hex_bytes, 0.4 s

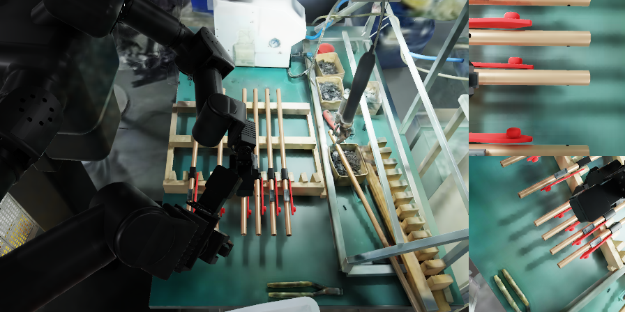R -35 706 313, 23 91 35, 84 0 -54, 29. L 24 939 579, 0 99 -12, -100 0 1, 13. Camera 1039, 0 80 60, 100 0 0

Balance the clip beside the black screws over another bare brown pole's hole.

800800800800800800B928018028938017F9822EE4
